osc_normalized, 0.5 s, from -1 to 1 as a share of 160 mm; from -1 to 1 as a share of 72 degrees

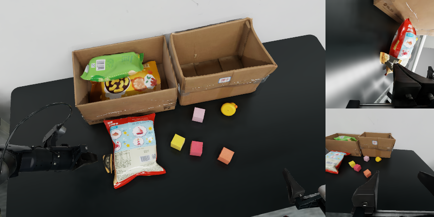R 172 -290 195, 93 4 -38, 6 -100 5, 100. L 323 240 81, 10 -69 -72, 8 -71 70, 0. Camera 90 75 800, 44 -8 -89, -17 -99 0

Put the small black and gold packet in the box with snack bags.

[0.000, 0.000, 0.000, 0.000, 0.000, 0.000, -1.00, 0.003, 0.000, 0.000, 0.000, 0.000, 0.000, 1.00]
